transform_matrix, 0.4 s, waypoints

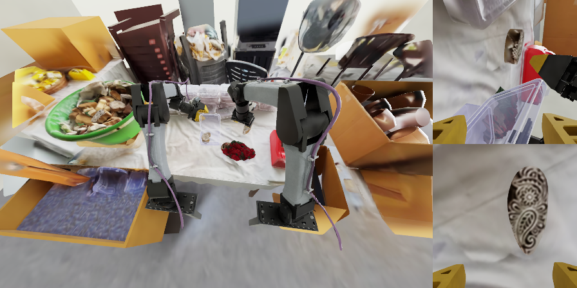R 421 -62 84, 30 -14 -94, -45 -89 -1, 54. L 448 154 108, 6 -90 -42, 2 -42 91, 48. Camera -77 4 569, 57 11 -81, 12 -99 -5
right matrix: 0.841 -0.452 0.299 0.421 -0.430 -0.892 -0.140 -0.062 0.330 -0.010 -0.944 0.084; gripper: 0.054
left matrix: 0.998 0.021 0.059 0.448 0.062 -0.424 -0.903 0.154 0.006 0.905 -0.425 0.108; gripper: 0.048

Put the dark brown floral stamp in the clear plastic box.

right matrix: 0.805 -0.500 0.319 0.429 -0.466 -0.866 -0.182 -0.080 0.367 -0.003 -0.930 0.101; gripper: 0.056
left matrix: 0.998 0.023 0.058 0.448 0.063 -0.423 -0.904 0.154 0.004 0.906 -0.423 0.108
